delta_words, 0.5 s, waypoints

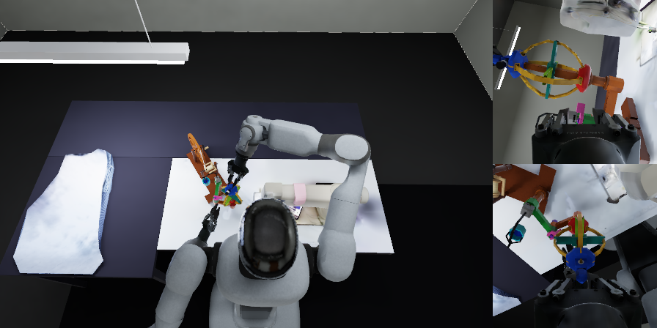R -69 1076 512, -31 87 -38, 81 3 -59, 19. L -142 1254 480, 38 -1 92, 18 98 -6, 40. Camera 1427, 0 87 50, 100 0 0

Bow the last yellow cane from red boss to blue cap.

R right 0 tipaway 0 close 19 L left 3 down 57 near 7 tipaway 4 ccw 10 tipleft 12 open 1
